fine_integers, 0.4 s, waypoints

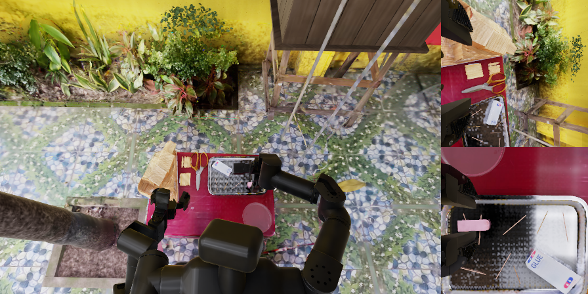R 478 -126 64, 1 11 -99, 100 3 1, 38. L 376 233 245, 81 -11 -57, -14 -99 -2, 82. Camera -11 40 1398, 46 0 -89, 2 -100 1
47793,-12637,6402,-21351,-22047,-1351,3757,37626,23328,24475,27319,-2061,14304,8240

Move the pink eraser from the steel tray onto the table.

48833,-11053,1850,-20953,-22547,-952,3660,37626,23328,24475,27319,-2061,14304,8240
